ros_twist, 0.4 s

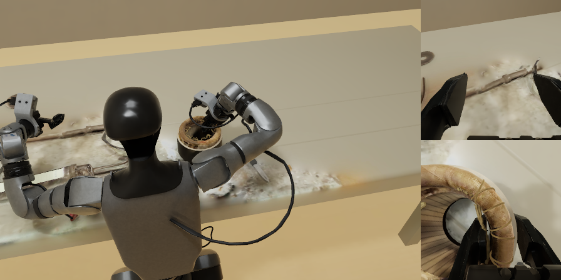R 323 -194 73, 37 32 -87, 65 -76 -1, 31. L 367 273 163, 87 -37 -31, -39 -92 2, 80. Camera -527 -25 853, 70 -15 -70, -20 -98 1

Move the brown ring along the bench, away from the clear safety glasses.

right_twist: {linear: {x: 0.000, y: 0.000, z: -0.001}, angular: {x: 0.00, y: 0.00, z: 0.00}}
right_gripper: {position: 0.000}
left_twist: {linear: {x: 0.000, y: 0.000, z: 0.000}, angular: {x: 0.00, y: 0.00, z: 0.00}}
left_gripper: {position: 0.080}
